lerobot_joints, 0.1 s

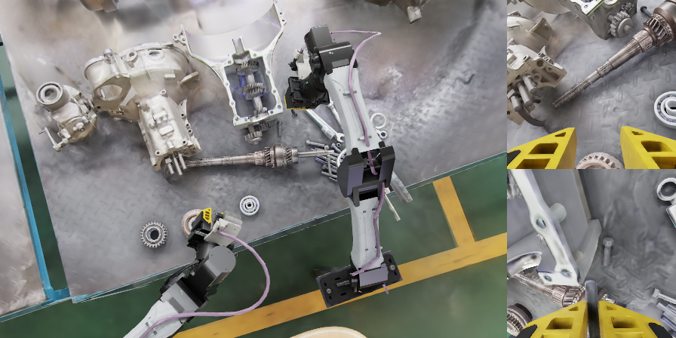R joints -6 138 135 -87 -23 7, 467 -288 126, 3 40 -92, -21 -89 -39, 7. L joints -64 88 48 3 -34 4, 261 -14 156, 79 -35 -50, -57 -73 -38, 29. Camera 130 -64 1187, 20 -7 -98, -33 -94 0
{"right_j1.pos": -5.6, "right_j2.pos": 138.3, "right_j3.pos": 135.2, "right_j4.pos": -87.4, "right_j5.pos": -23.3, "right_j6.pos": 7.1, "right_grip.pos": 8, "left_j1.pos": -64.5, "left_j2.pos": 87.7, "left_j3.pos": 48.1, "left_j4.pos": 3.0, "left_j5.pos": -34.0, "left_j6.pos": 3.6, "left_grip.pos": 31}

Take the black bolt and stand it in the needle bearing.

{"right_j1.pos": -2.4, "right_j2.pos": 129.0, "right_j3.pos": 129.3, "right_j4.pos": -86.8, "right_j5.pos": -27.2, "right_j6.pos": 13.2, "right_grip.pos": 2, "left_j1.pos": -64.0, "left_j2.pos": 92.0, "left_j3.pos": 45.7, "left_j4.pos": 20.7, "left_j5.pos": -36.4, "left_j6.pos": 11.6, "left_grip.pos": 30}
